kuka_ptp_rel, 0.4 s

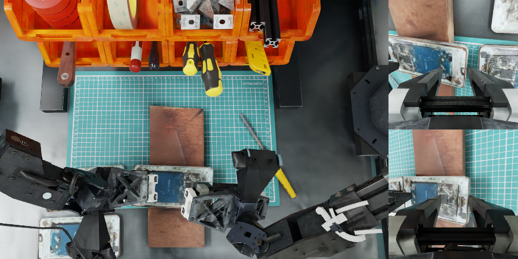R joints 35 23 13 -41 56 157, -150 -54 60, 42 36 -83, -4 -91 -41, 42. L joints -26 12 30 23 29 47, -147 81 44, 0 -39 -92, 3 92 -39, 40. Camera -151 -9 689, 18 -4 -98, -2 -100 3

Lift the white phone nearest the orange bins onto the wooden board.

R: PTP_REL {A1 0.11, A2 0.39, A3 0.17, A4 -0.23, A5 -0.37, A6 0.52}
R: GRIP(42.1)
L: PTP_REL {A1 -0.03, A2 0.78, A3 -0.24, A4 0.60, A5 -0.47, A6 -0.75}
L: GRIP(39.1)
